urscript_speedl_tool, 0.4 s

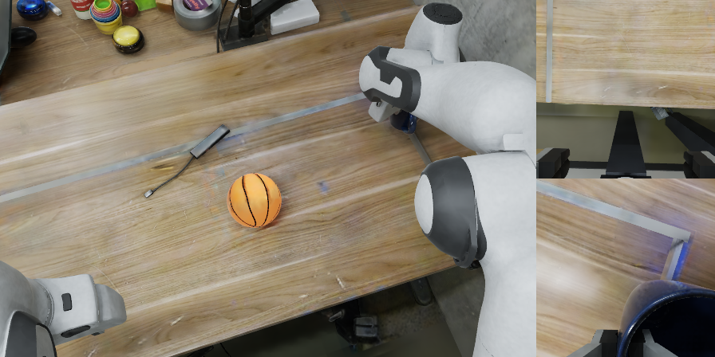R 303 894 623, -1 100 -1, 79 1 61, 7. L -290 702 91, 1 100 -3, 95 0 32, 78. Camera 1014, 0 90 44, 100 0 0

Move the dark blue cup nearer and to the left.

speedl(in_tool([0.001, 0.000, 0.000, 0.00, 0.00, 0.00]), a=5) # right
rq_move(255) # right
speedl(in_tool([0.000, 0.000, 0.000, 0.00, 0.00, 0.00]), a=5) # left
rq_move(0) # left
